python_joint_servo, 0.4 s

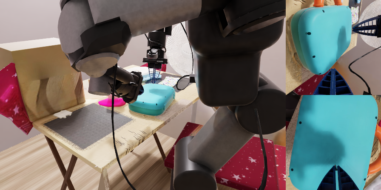R joints 18 -106 20 -118 70 -35 8, 194 -358 103, 2 34 -94, 100 -9 -1, 3. L joints -77 31 -100 -87 -22 -26 -77, 224 -163 125, -32 -80 -51, -19 -47 86, 0. Camera 109 638 459, 13 -91 -40, -99 -14 0
right.servo_j([0.323, -1.846, 0.344, -2.061, 1.218, -0.609, 0.131])
right.gripper.move(0.003)
left.servo_j([-1.348, 0.541, -1.738, -1.526, -0.384, -0.449, -1.346])
left.gripper.move(0.000)

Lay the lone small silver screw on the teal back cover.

right.servo_j([0.299, -1.797, 0.354, -2.044, 1.268, -0.639, 0.148])
right.gripper.move(0.000)
